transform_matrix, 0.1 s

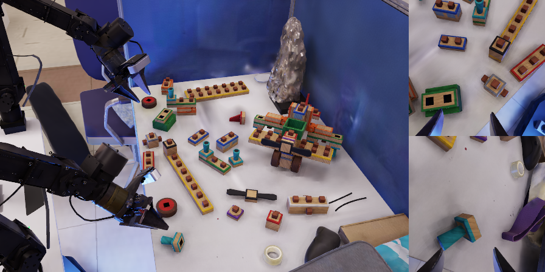R 281 -296 62, 67 -37 -64, 28 -68 68, 46. L 369 110 139, 43 -53 -73, -82 -57 -7, 44. Camera 161 -819 740, 31 71 -63, 92 -40 0
right matrix: 0.688 0.275 0.672 0.281 0.635 -0.676 -0.374 -0.296 0.351 0.684 -0.640 0.062; gripper: 0.046
left matrix: 0.379 -0.817 0.435 0.369 -0.626 -0.572 -0.530 0.110 0.682 -0.071 -0.728 0.139; gripper: 0.044

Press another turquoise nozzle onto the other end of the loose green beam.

right matrix: 0.606 0.439 0.663 0.283 0.763 -0.555 -0.331 -0.293 0.222 0.707 -0.671 0.063
left matrix: 0.378 -0.817 0.435 0.369 -0.625 -0.572 -0.531 0.110 0.683 -0.071 -0.727 0.139; gripper: 0.045
